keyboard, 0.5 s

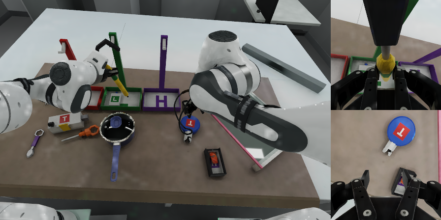R 155 580 392, 0 100 0, 93 1 36, 60. L -227 604 628, 19 66 72, 96 -29 1, 25. Camera 851, 4 82 57, 100 -5 0

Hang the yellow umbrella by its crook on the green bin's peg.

R> x1 L> f9 w27 x25
